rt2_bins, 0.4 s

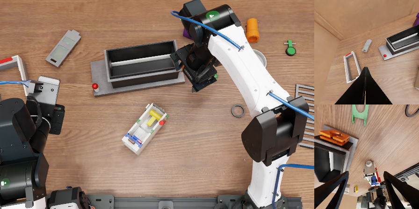R 347 -56 157, -11 19 -98, -84 -55 -1, 77. L 254 292 262, 81 12 -57, -9 -94 -34, 0. Camera 28 35 895, 31 -1 -95, 0 -100 1

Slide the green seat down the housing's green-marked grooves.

0 159 96 112 116 121 112 43 128 128 128 128 128 128 255
